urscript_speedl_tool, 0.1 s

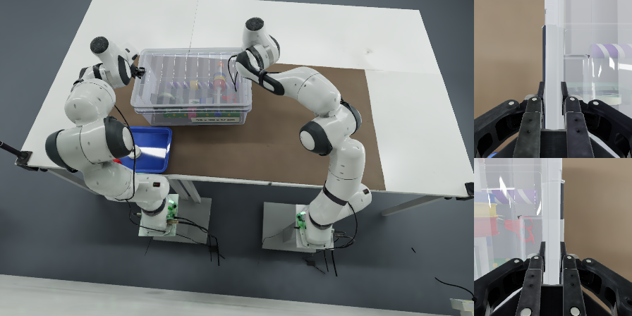R 72 955 870, -2 98 19, 100 1 2, 20. L -492 959 856, 0 92 40, 100 -1 2, 21. Camera 1171, 1 92 39, 100 -1 0

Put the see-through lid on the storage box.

speedl(in_tool([-0.013, 0.003, 0.048, 0.00, 0.00, 0.00]), a=5) # right
rq_move(255) # right
speedl(in_tool([-0.021, 0.000, 0.038, 0.00, 0.00, 0.00]), a=5) # left
rq_move(255) # left
